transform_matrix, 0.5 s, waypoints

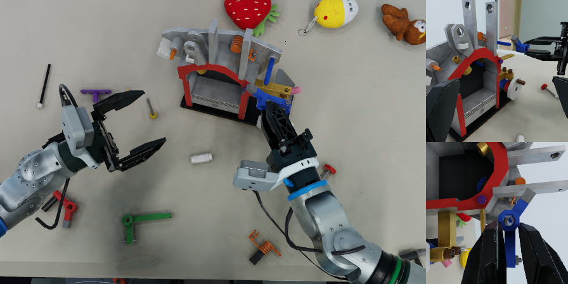R 321 -126 173, 93 37 1, 2 -7 100, 17. L 306 55 180, 45 -89 10, -89 -45 1, 81. Camera 80 -42 663, 36 0 -93, 0 -100 0
right matrix: -0.369 0.016 0.929 0.321 0.927 -0.072 0.369 -0.126 0.073 0.997 0.012 0.173; gripper: 0.017
left matrix: -0.040 -0.894 0.447 0.306 0.092 -0.448 -0.889 0.055 0.995 0.006 0.100 0.180; gripper: 0.081

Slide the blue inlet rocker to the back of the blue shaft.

right matrix: -0.378 -0.015 0.926 0.330 0.924 -0.063 0.377 -0.127 0.053 0.998 0.037 0.177; gripper: 0.000
left matrix: -0.039 -0.893 0.447 0.306 0.091 -0.449 -0.889 0.055 0.995 0.006 0.099 0.180; gripper: 0.082
